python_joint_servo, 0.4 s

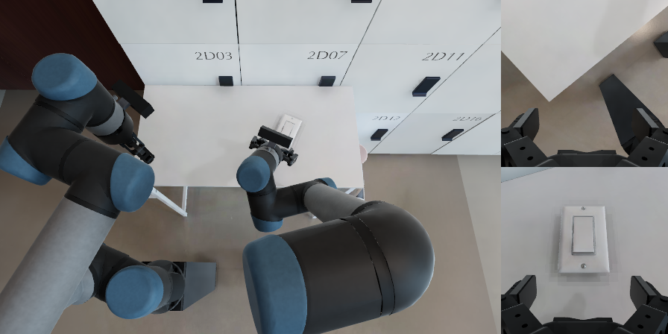R joints -166 -78 144 -190 -114 32, 429 -106 97, 58 -27 -76, -42 -91 0, 85. L joints -203 -117 116 -90 -90 17, 330 255 308, 0 0 -100, -64 -77 0, 85. Camera 68 -34 960, 32 2 -95, 1 -100 -1
right.servo_j([-2.894, -1.358, 2.521, -3.308, -1.992, 0.560])
right.gripper.move(0.085)
left.servo_j([-3.545, -2.037, 2.033, -1.571, -1.575, 0.293])
left.gripper.move(0.085)

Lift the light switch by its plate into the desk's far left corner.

right.servo_j([-2.946, -1.193, 2.495, -3.465, -1.962, 0.514])
